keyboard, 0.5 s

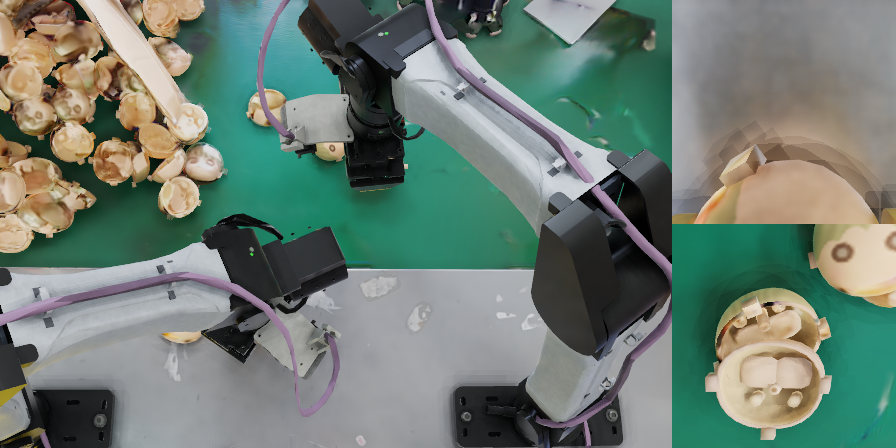R 82 756 323, 2 99 11, -12 -10 99, 75. L -51 831 124, -1 100 1, -55 0 -83, 48. Camera 849, 6 96 28, 100 -6 0

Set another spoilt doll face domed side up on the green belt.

R> d1 f9 w5 k2 q3 l6 L> r19 z22
